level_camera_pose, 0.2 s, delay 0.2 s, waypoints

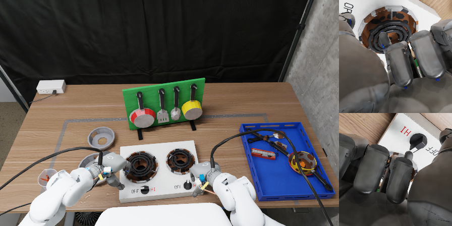R 98 899 421, -1 100 -9, -5 -9 -99, 47, tips -67 -134 234, -63 -192 235, -30 -144 134, -9 -147 130, 10 -154 122. L -172 888 446, 0 100 0, 15 0 99, 43, tips -64 142 225, -63 195 226, -30 153 127, -9 155 123, 10 161 115. Camera 1013, 0 75 66, 100 0 0
R524725355499600491495491401047t500500500i500500500m500500500r500500500l500500500 L457722361500600500515500599043t500500500i500500500m500500500r500500500l500500500

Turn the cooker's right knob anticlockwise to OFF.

R519733364499600491493491401050i500501500 L457722361500600500516500599045t500501500i500499500
